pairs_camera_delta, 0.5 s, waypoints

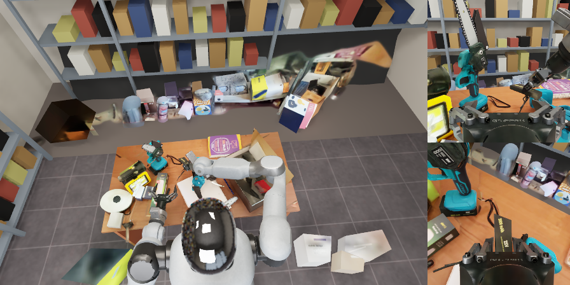R -171 128 1462, -38 1 92, 75 -58 32, 35. L -265 232 1316, 5 -66 75, 100 3 -4, 102. Camera 1393, -1 -56 -83

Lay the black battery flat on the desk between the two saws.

R: position x=-54 y=+34 z=+50 rotation rx=+0.3 ry=-0.5 rz=-1.7 grip=-35
